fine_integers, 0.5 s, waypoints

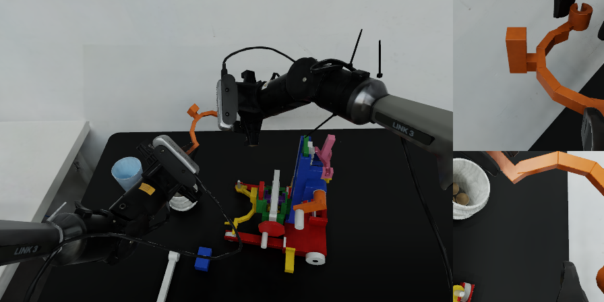R 473 35 254, 48 57 -67, 81 0 58, 40. L 402 113 227, 89 -42 -19, -44 -65 -61, 8. Camera 20 25 635, 68 3 -73, -1 -100 -4
47283,3485,25362,18057,22159,12686,4003,40195,11288,22700,-19647,12247,-18923,764

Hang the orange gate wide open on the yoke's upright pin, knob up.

47500,3601,25755,18089,21997,12859,4050,40192,11289,22696,-19653,12251,-18909,0
